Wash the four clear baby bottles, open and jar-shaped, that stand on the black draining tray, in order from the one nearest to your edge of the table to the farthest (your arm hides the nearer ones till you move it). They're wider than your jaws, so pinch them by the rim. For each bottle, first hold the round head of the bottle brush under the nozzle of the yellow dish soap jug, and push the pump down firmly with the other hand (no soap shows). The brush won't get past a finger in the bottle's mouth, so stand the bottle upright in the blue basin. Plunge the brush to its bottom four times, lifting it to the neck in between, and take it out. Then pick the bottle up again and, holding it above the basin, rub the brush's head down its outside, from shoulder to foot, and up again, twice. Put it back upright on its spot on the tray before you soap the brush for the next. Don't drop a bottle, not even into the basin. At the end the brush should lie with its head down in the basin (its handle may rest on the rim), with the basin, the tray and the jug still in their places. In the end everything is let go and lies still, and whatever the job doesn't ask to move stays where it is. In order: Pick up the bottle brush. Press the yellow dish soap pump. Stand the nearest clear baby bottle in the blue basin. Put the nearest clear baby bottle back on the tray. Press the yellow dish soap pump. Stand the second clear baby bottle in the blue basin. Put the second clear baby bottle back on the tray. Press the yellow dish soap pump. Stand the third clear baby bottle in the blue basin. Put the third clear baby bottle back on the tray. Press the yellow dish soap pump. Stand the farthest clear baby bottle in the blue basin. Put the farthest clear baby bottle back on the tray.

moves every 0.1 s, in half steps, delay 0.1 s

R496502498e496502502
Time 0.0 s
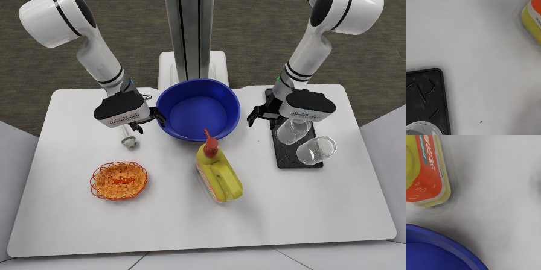C569 R467636309518598488405514474062e432561368 L551636311491598485401492509062e561562376

R486508494496498498500e484508510
R470516487490496494500e465516521
R450526489486496492500e449522535
R434530490482496494500e437526546
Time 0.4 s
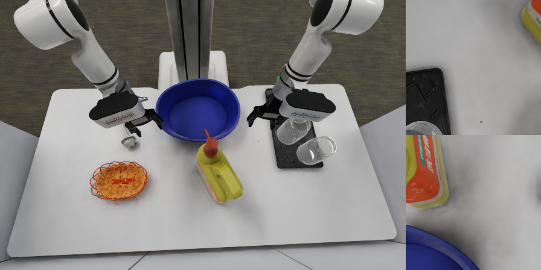C569 R463638307522596483406516469062e426563372 L551636311491598485401492509062e561562376

R422534498480494493500e428524560
R414536510478494495500e424522574
R405536526478494497500e424518588
R407532542478494497500e427512600
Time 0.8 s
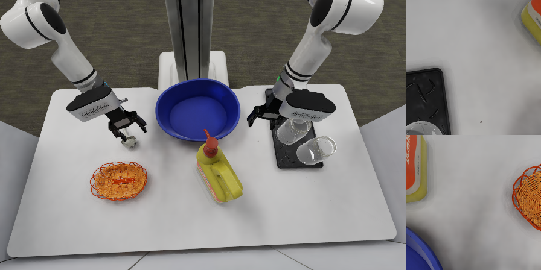C569 R447645308528591469410514459062e413567386 L551636311491598485401492509062e561562376

R409530556480496499500e431504608
R414526570482494502500e441494613
R424518578482496504500e451486613
R434514584486498504500e459478611
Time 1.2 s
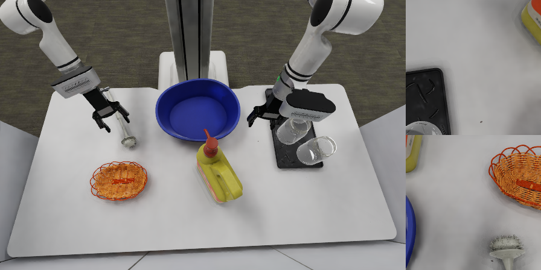C569 R432649320529585457412506453062e401567407 L551636311491598485401492509062e561562376

R446508585488498502500e469474601
R454504577490500502500e480472590
R464502567494502502500e486472574
R477500551496502502500e491478554
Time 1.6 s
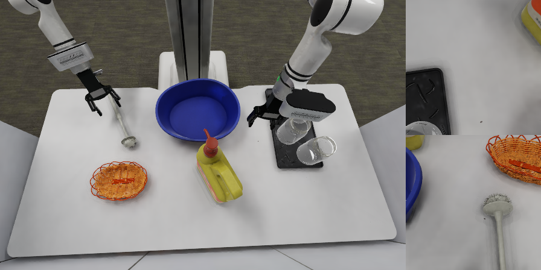C569 R423650335529582451413501450062e396563424 L551636311491598485401492509062e561562376

R485498532e495486532
R494500514e498494514
hold
hold
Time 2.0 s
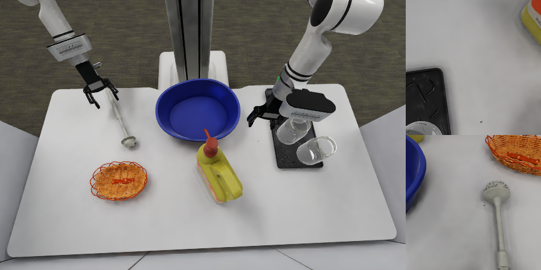C569 R422650339528582450413500451062e395560430 L551636311491598485401492509062e561562376

hold
hold
R498510502500502500467 L494490502500502500460
R498520502500502500467 L486482502498504500460
R502528502500502500478 L480478501498504498460
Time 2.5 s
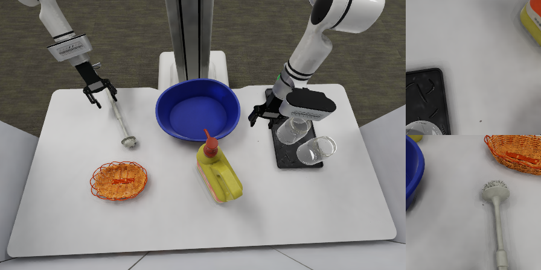C569 R421652340528582450413500452035e395561430 L550634311491598484401492510030e561562376

R504528498500502500495 L480478503498504498469
R504526496 L482478504498506500481e512498500
R504524496 L482478504e518496498
R504524496 L488478504498504498500
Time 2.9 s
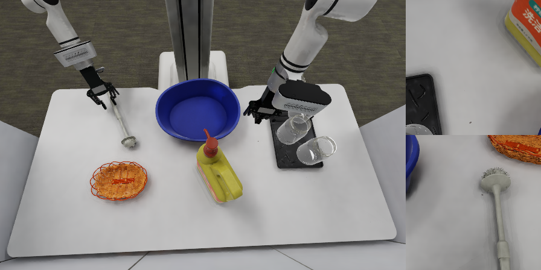C569 R420658340527582450412499452030e397563428 L545629312491598483401493513000e561562376

R506524496 L486476502496504498500
R506522496 L482478502498504500500
R504524502 L482478504498504498500
R500522508504500500470 L480476503498504498500e512492494
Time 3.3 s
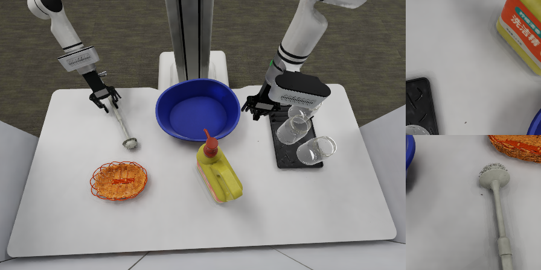C569 R421659338527581448412500453030e398564427 L542624313492598482401495516000e562562376

R500500500500500500470 L500500500500500500500
R500500500500500500482 L500500500
R498508504 L496498504
L492496502
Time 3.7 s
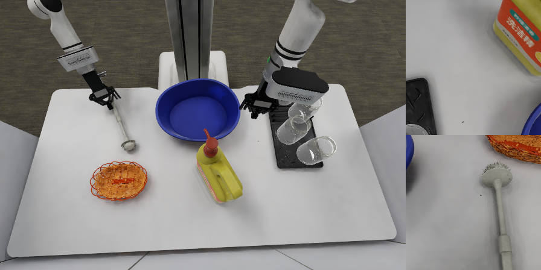C569 R421660338527581448412500453000e398564427 L541623313492598482401495516000e563561375

R504500498
hold
hold
hold
hold
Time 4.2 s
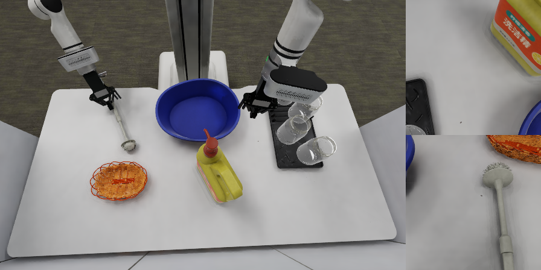C569 R422660338528581448412500453000e398564427 L541623313492598482401495516000e563561375

hold
R502490498502500500538
R504480498502500500538
R508478494500500502529
R510486496502502502510
R508494500
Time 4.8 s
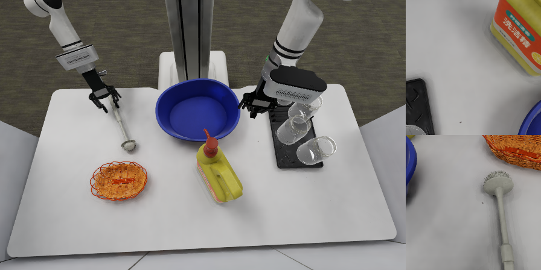C569 R423656337527582449411500454037e398564427 L541623313492598482401495516000e563561375

R504498502
hold
hold
hold
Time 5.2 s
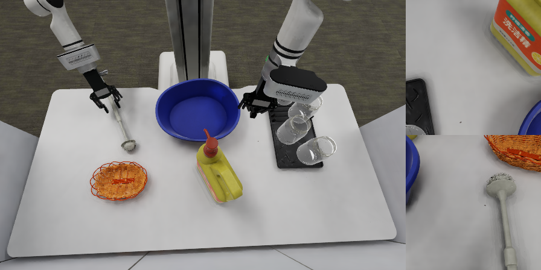C569 R424656337527582449411500454037e398564427 L541623313492598482401495516000e563561375

hold
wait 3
R500510500 L494492502500502500500
R500520500 L488484502498504500500
R502524500 L484480500
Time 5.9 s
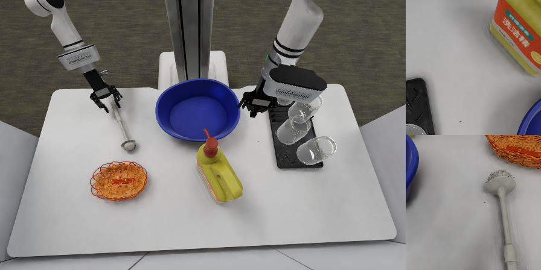C569 R424658337527582449411500454037e399565427 L540622314492598481402495517000e563561375

R502522496 L482480502498504500500
R502520496 L482478502e510488488
R502516496 L482478504498504498500e512486488
R504508496500500500462 L490476500
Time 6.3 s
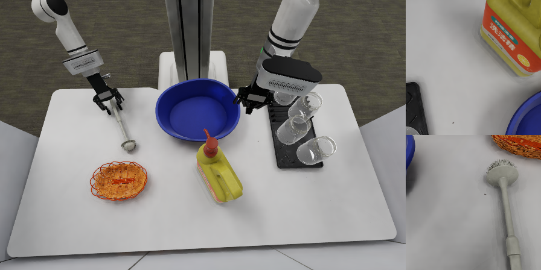C569 R424663338527582449411500454037e399566425 L536618314492598480402496519000e563560373

R502502496500500500462 L488478500498504500500
R502500496500498500475 L486478500
R502500496500498500484 L486478500498504500500
R500498498500498502484 L484478500
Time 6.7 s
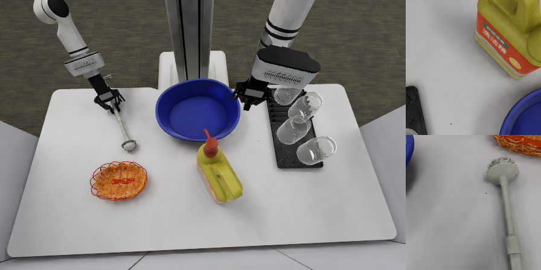C569 R424663337527582449411501454016e400566425 L534614315492598480402497522000e563558372

R498498498498500502484 L484478502498504500500e510484486
L484478502e514482486
L490476498498504498500
R500490500 L488476500
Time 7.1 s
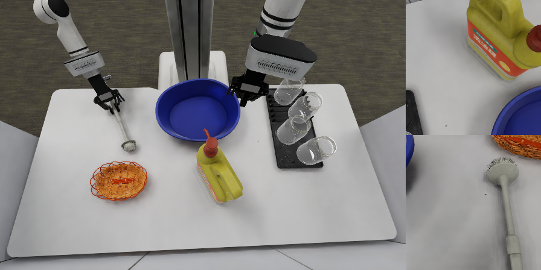C569 R424663337526582449411500454016e400566425 L531610315492597479403497524000e563555369

R500480500 L484478502498504500500
R498474500 L484478502498504500500
R496474502 L484478502498504500500e506482486
R496474502 L482478502e510480486
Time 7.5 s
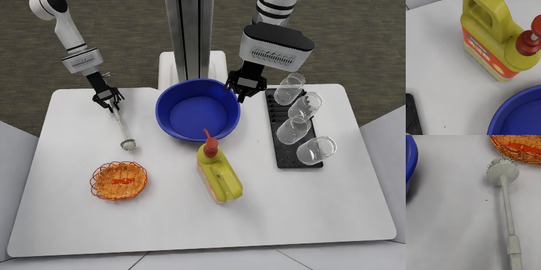C569 R425658337527582449411500454016e399565427 L527606316492597479403498526000e563553367

R496474500 L488476498496504500500
R496474500 L488476500
R496474500 L486478502498504498500
R494474502 L484478500
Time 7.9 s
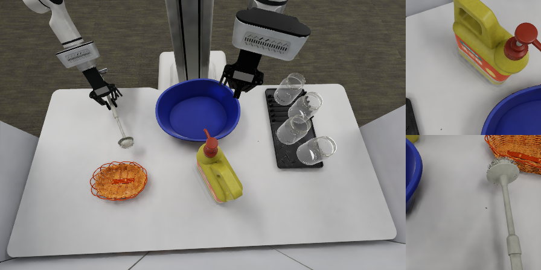C569 R425653337527582449411500454016e398564428 L525601316493597477404499528000e563550365

R494474502 L484478502498504500500e504478484
R494474500 L484478502e508476484
R496474500 L486476498498504500500
R496472500 L486476500498504500500
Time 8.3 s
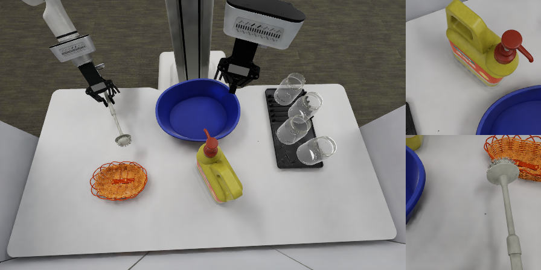C569 R425647337527582449411500454016e397562430 L521597317492597476405500530000e562547362

R496474502 L486478502498504498500
R496484500 L492486500
R496496500 L496494500e508490494
R496500500 Le510492496
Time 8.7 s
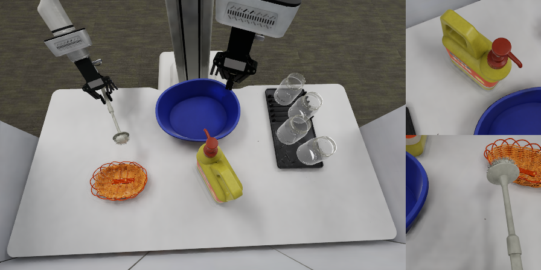C569 R425644337527582449411500454016e396561431 L520595317493597476405501531000e561545361

R496498500 L500496496
R496498500
R496498500
hold
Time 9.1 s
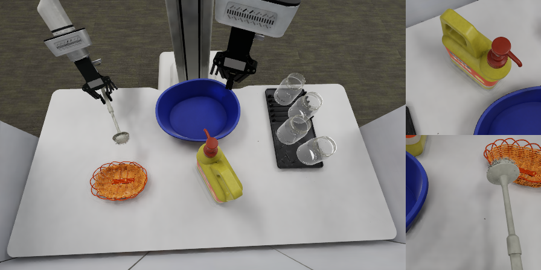C569 R424644337527582449411500454016e396561430 L520594317493597475405501532000e562544361

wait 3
R504500498502502496490e496500494
R518502496506508488490e496502486
R538502493513514476490e499508476
R558500490517520464490e499512466
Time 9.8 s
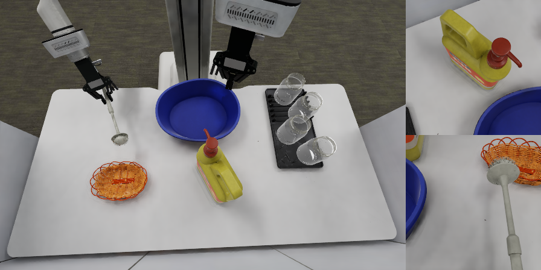C569 R427644337530582451409510460016e396562428 L520594317493597475405501532000e562544361

R578492482523526453490e501514456
R595482480529528445490e503514448
R609470477534530439490e504514442
R619456475540532437490e508512438
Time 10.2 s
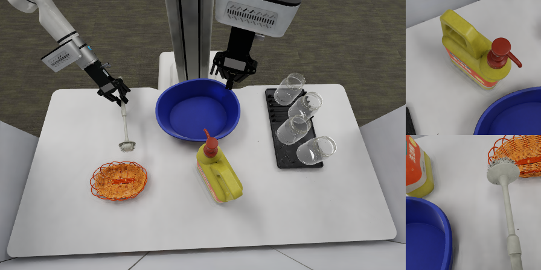C569 R445641334551576459415551488016e396564419 L520594317493597475405501532000e562544361

R625440475544530433490e510512434
R627422473546526431490e512510432
R623408473550524433490e516506430
R617394473552518435490e518504432
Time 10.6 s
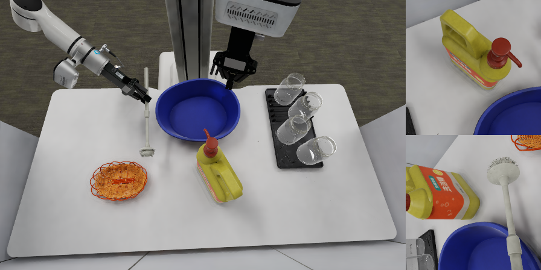C569 R469627329576557468451582529016e398566406 L520594317493597475405501532000e562544361

R607388477550512437490e520502434
R595386478547508443490e520500440
R580388482543506449490e519498448
R564396484537502455490e519496456
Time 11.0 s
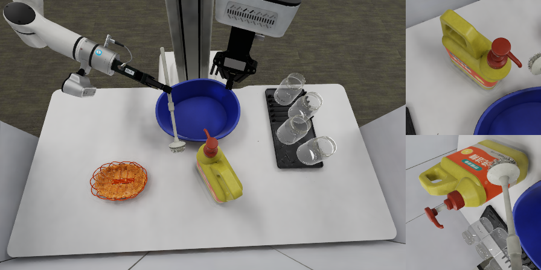C569 R488604324592531477489578562016e401566395 L520594317493597475405501532000e562544361

R548414487531500463490e517496462
R536434491521498475490e513496472
R522460497512498484490e508498482
R512482498504498494490e506500492
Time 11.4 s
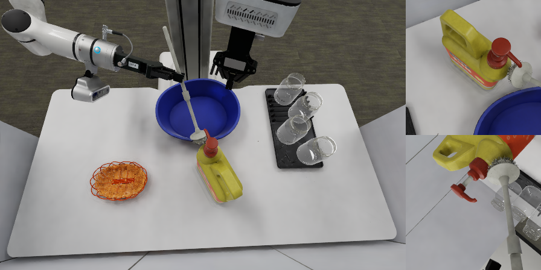C569 R494591322597516481504567575016e403565389 L520594317493597475405501532000e562544361

R506496500
R506496502
R504496502
R504498502
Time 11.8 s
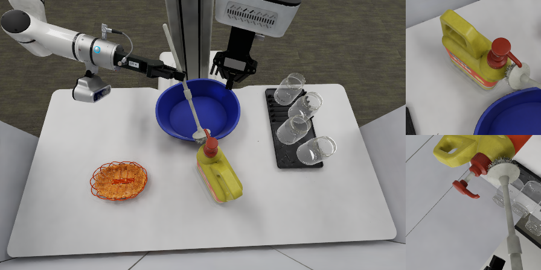C569 R495590322597516481503566575016e404565388 L520594317493597475405501532000e562544361

R504498502
R504498500
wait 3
L494502492498500502500e500504502
L481506467492500508500e494512506
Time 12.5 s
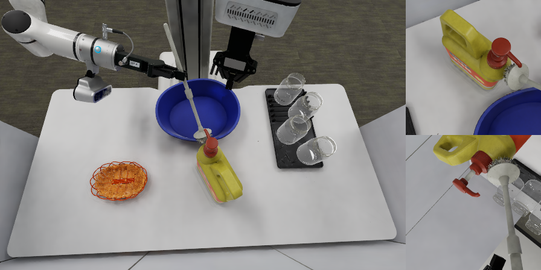C569 R495590322597516482503566575016e404565388 L519594316492596475405501532000e561545361

L466512437484498514500e488522512
L460514417478496513500e482528516
L464514405472496511500e480530517
L470514405470498509500e479532519
